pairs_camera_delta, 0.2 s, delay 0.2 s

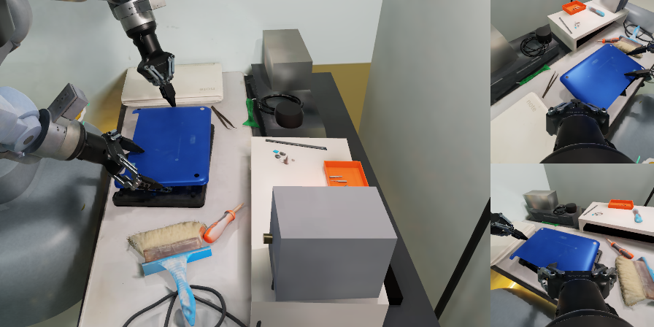R -181 10 930, 61 27 74, 46 64 -61, 103. L -166 -135 1104, 35 89 30, -65 46 -61, 0. Camera 656, 0 -77 -64

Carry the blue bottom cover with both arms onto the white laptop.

R: position x=+8 y=-57 z=+32 rotation rx=+1.9 ry=-9.5 rz=-6.9 | L: position x=-37 y=-30 z=+2 rotation rx=+5.4 ry=+2.0 rz=+4.1
